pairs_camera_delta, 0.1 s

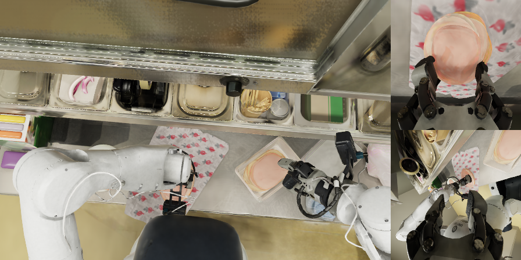R 208 90 765, -46 -27 84, 51 70 50, 44. L -61 158 1085, 2 27 96, -99 -10 5, 73. Camera 1118, 0 -26 -96

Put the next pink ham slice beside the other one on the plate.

R: position x=+0 y=+0 z=+0 | L: position x=+0 y=-3 z=-8 rotation rx=+0.0 ry=+0.0 rz=+0.1 grip=-6
